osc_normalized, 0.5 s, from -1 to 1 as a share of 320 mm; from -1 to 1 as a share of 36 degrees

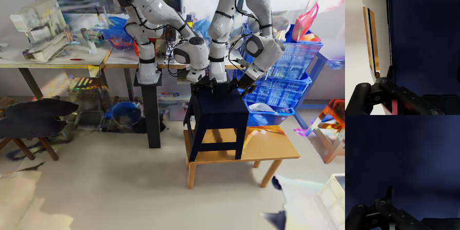R -418 -276 89, 12 38 -92, 7 -93 -37, 88. L -419 -106 87, 7 -25 -97, 1 -97 25, 88. Camera -1305 118 750, 74 -3 -67, -4 -100 0

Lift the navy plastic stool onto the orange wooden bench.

[0.005, -0.004, -0.022, -0.009, 0.058, 0.008, -1.00, 0.004, -0.003, -0.025, -0.010, 0.053, -0.004, -1.00]
